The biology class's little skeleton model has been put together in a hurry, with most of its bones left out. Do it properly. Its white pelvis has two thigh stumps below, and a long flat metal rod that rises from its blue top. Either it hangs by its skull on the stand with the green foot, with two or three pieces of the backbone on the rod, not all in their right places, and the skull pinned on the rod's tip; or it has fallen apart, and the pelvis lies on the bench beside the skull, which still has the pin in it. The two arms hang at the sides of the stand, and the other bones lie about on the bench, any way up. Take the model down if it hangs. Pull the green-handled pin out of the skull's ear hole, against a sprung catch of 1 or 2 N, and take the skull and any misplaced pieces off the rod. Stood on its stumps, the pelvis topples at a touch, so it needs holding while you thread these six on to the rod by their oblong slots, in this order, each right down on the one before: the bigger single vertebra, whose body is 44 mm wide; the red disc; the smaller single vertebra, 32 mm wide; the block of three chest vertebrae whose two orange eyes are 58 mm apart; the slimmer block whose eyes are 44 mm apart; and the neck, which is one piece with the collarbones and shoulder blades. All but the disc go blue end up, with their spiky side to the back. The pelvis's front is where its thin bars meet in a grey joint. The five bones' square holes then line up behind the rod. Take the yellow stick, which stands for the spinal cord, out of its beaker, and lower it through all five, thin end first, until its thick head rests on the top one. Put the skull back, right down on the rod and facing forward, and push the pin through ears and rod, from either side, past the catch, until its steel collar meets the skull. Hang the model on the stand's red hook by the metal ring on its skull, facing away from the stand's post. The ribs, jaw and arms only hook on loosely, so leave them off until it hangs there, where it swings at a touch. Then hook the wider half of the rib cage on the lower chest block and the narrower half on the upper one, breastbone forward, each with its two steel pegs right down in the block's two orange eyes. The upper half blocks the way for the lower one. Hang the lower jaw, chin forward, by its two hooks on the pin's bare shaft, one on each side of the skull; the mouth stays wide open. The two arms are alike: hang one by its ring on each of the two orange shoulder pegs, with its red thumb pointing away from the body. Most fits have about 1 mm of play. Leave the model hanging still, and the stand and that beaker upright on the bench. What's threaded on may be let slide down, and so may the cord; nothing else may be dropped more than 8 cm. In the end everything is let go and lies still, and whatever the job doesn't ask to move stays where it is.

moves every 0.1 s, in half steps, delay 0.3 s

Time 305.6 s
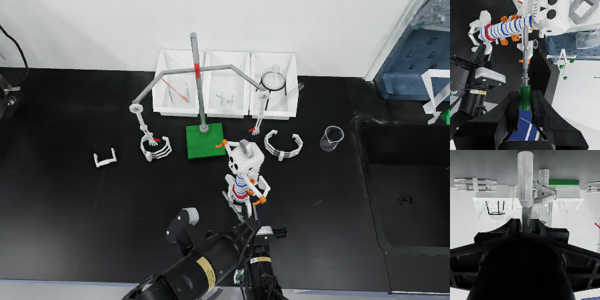C563 R517690309491520598400501491008 L513637281560558555550419531012

L521436516516504479490
L519432512516504479490
L517430507516504479490
L516430504516504479490
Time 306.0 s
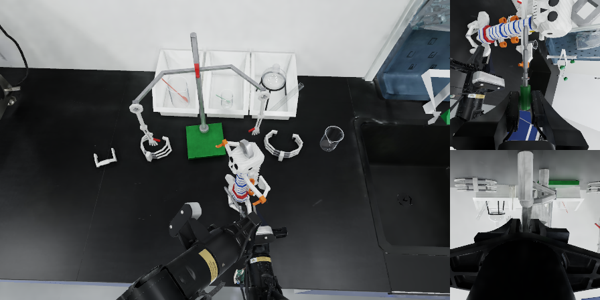C563 R517690309491520598400501491008 L514638284560558555550419531012

L516430504516504479490
L516430504516504479490
L512442502512504481490
L507460499509502487490
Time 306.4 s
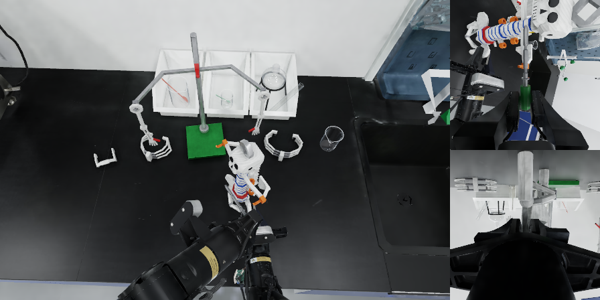C563 R517690309491520598400501491008 L514638285560557555550419530012

L503474499506502492490
L499482497
L499488497
L498494499
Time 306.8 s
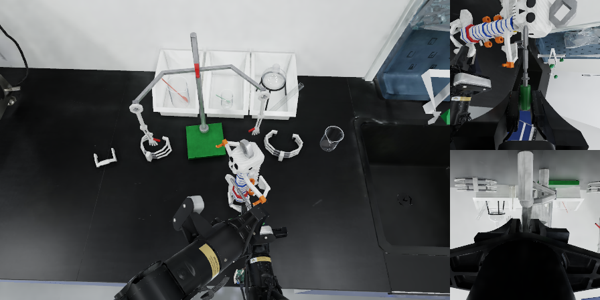C563 R517690309491520598400501491008 L517632286565550557544414525012

hold
hold
hold
hold
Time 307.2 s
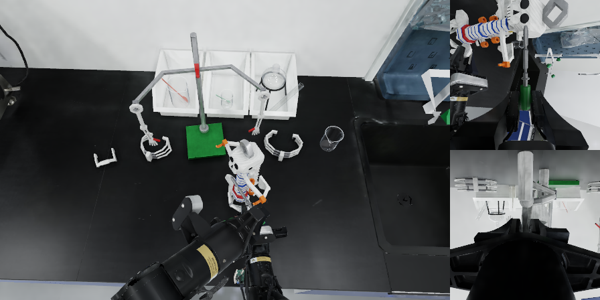C563 R517690309491520598400501491008 L517630286566549557543413524012

L515510506
L533518511
L543524516
L547534518
L535532514
L530526511
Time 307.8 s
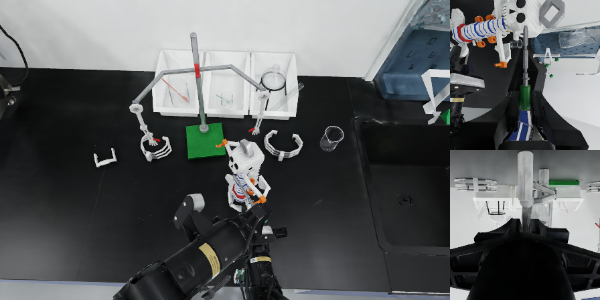C563 R517690309491520598400501491008 L518630286567547558542412524012

L527520510
L526516507
L524516506
L519514503
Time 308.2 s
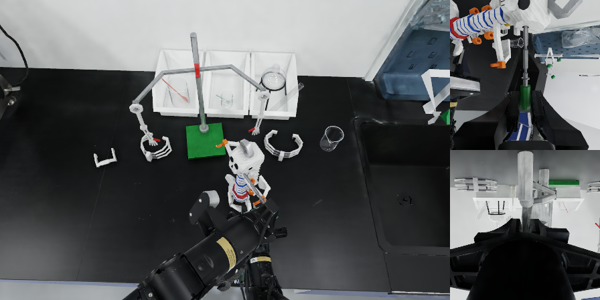C563 R517690309491520598400501491008 L524634289566548557542413525012

L512512507
L509510509
L503508511
L501506512
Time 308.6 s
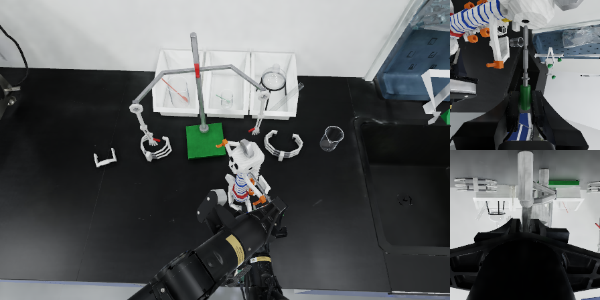C563 R517690309491520598400501491008 L526636290566548557542413525012

L501506507
L502504505
L503506504
L501506503
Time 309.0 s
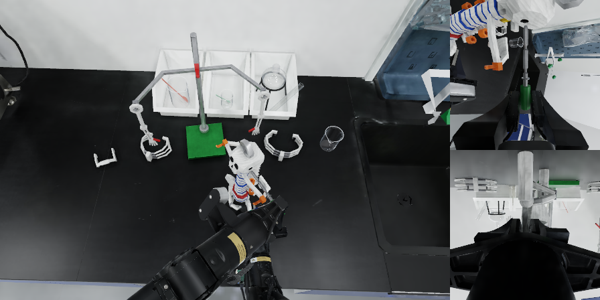C563 R517690309491520598400501491008 L527636291566548557543413524012

L501506503
L502506501
L502506501
L502504501
hold
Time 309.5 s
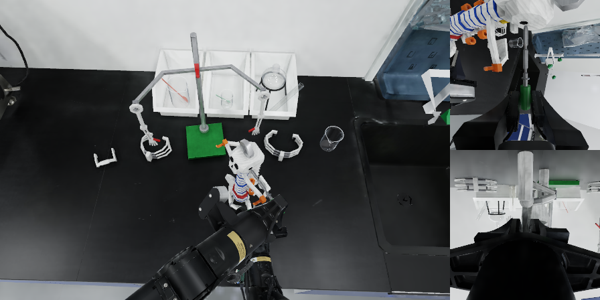C563 R517690309491520598400501491008 L527636292566548557543413524012

hold
hold
hold
R499500502 L498500504
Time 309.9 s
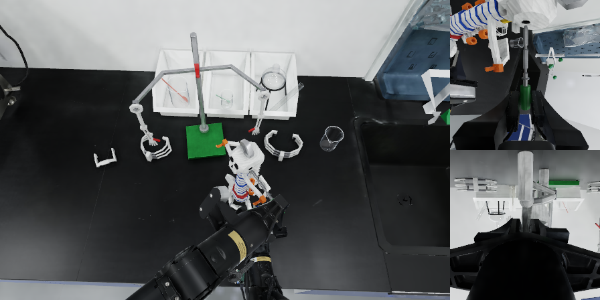C563 R517690309491520598400501491008 L527637292566549557543413524012

R499500502501498503492 L496502507499500502490
R499504502 L494502511
R499506502 L492500511
R496508500 L492502511
R494510499 L492502511
R496510498 L492502507
R498512499500500500492 L495502502
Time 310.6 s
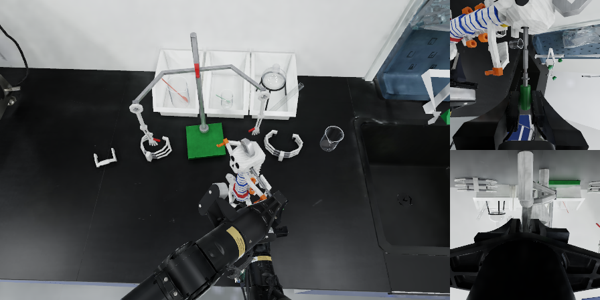C563 R518690309491520598400501491008 L527637294566548557543413524012

R496512498 L496502500
R496510498 L496502500
R496512498
R496512498
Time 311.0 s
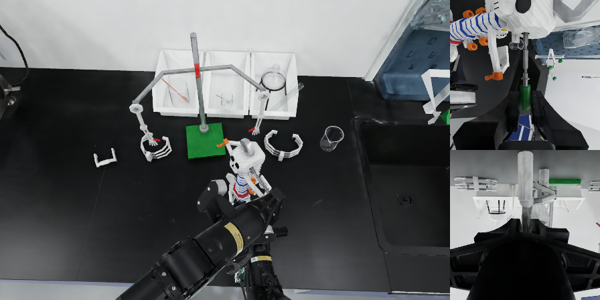C563 R518690309492519598400501491008 L526637295566549557543413524012

R496512498
R496510498
R496510498
R496510498
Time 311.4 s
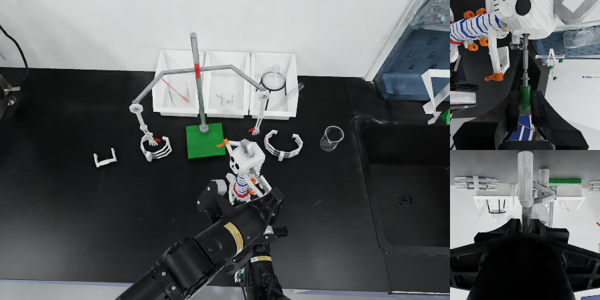C563 R518690309492518598400501491008 L526637295566549557544413524012

R496510498
R496510498
R496510498
R496510498
R496510498
R496510498 L497500505
R496510498 L495500513
R496510498 L496500512
R496510498 L494500515503498499490
R496510498 L492500519
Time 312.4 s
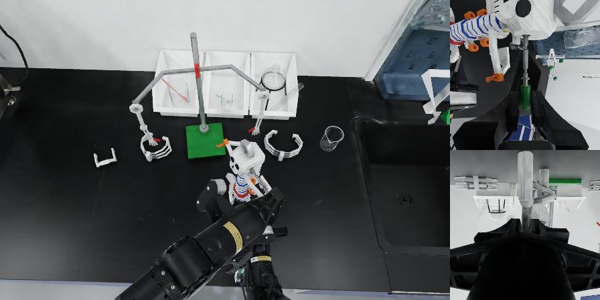C563 R518690309492518598400501491008 L526637295566549557544413524012

R496510498 L492500519
R496510498 L493502521
R496510498 L494502520
R496510498 L497500519
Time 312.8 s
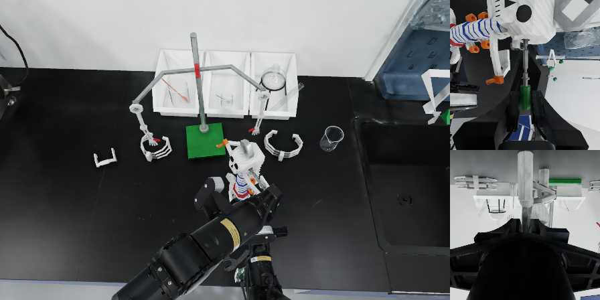C563 R518690309492518598400502491008 L525637296566549557543413525012

R498510499 L499500515
R499510497 L501500512
R499510497 L502500510
R499510497 L503500508
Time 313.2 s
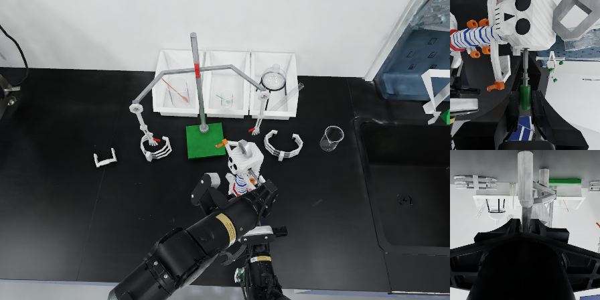C563 R517690309492518598400502491008 L523637298566550557544414525012

R498510499 L503500508
R498510499 L503500508
R499510497 L503500508
R499510497 L503500506
R499510497 L504500502
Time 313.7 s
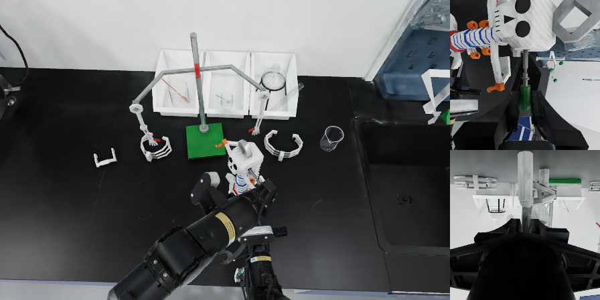C563 R517690309492518598400502491008 L523637298566549557544413525012

R497510496
R496510498
R496510498
R496510498
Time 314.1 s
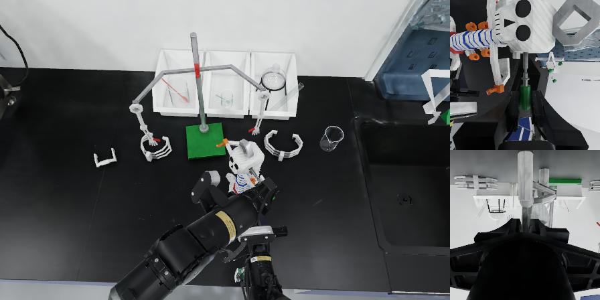C563 R518690310492518598400502491008 L523637299566549557543413524012

R497510496 L495500509503500499490
R497510496 L493498517
R496510498 L488500523
R496510498 L489500521
R497510496 L492498516
R497510496 L491498513
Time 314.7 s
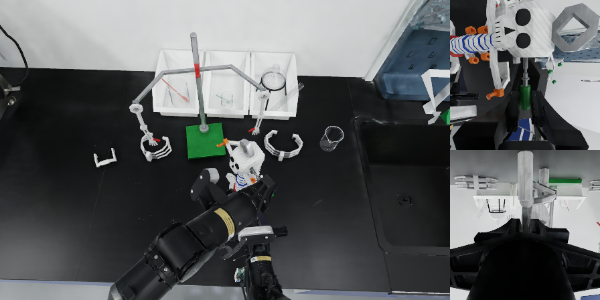C563 R518690310492518598400501491008 L523637301566548558543413523012

R497510496 L492500511
R497510496 L492500511
R497510496 L493500510
R497510496 L493500510
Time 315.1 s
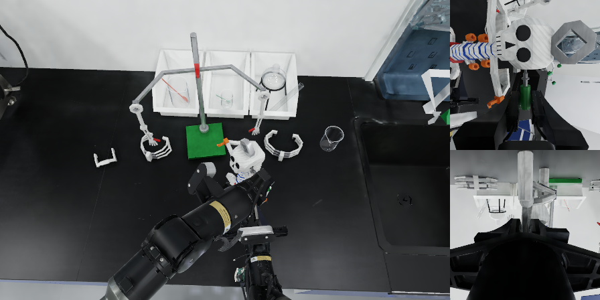C563 R518690310492518598400501492008 L521637304566547558543413523012

R497510496 L494500508
R497510496 L494500508
R497510496 L493500505
R496510495 L493500505
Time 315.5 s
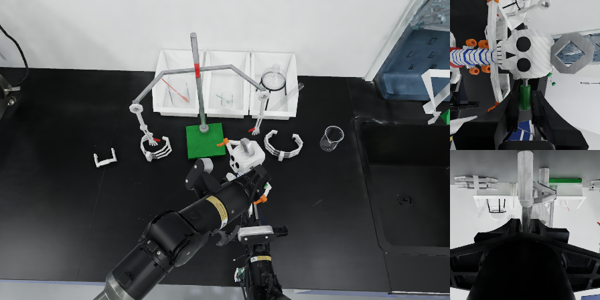C563 R518690310492518598400501492008 L520637306566547558543412522012

R496510495 L494500503
R496510495 L496500500
R497510496
R497510496
